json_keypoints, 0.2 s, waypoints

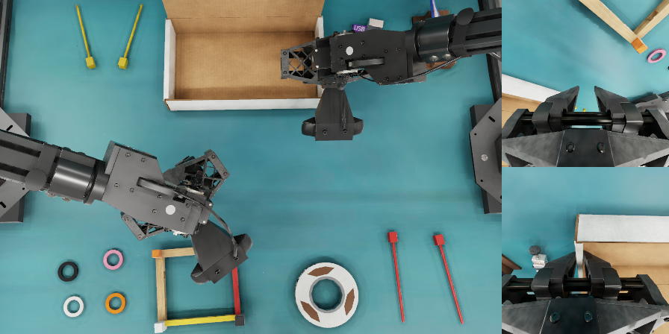R 169 -123 25, 34 -1 -94, 1 100 -1, 8. L -47 125 74, 28 23 -93, -59 81 2, 29. Camera -166 4 766, 21 0 -98, -2 -100 0
{"right": {"points": [128.4, -121.6, 138.3, 168.7, -136.8, 25.4, 168.8, -108.8, 25.1]}, "left": {"points": [-80.8, 98.0, 185.7, -61.1, 145.1, 74.3, -32.1, 105.0, 73.5]}}

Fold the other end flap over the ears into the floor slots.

{"right": {"points": [142.1, -117.9, 139.0, 183.6, -127.0, 26.3, 183.6, -107.0, 26.5]}, "left": {"points": [-92.9, 86.9, 182.1, -83.1, 136.4, 70.4, -46.7, 101.7, 69.5]}}
